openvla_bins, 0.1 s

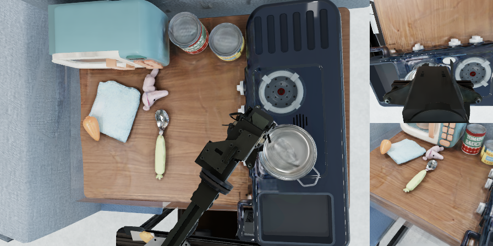R 124 29 624, 24 11 96, 13 -99 8, 8. Camera 750, -26 1 -97

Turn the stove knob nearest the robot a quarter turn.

122 128 131 126 128 125 40
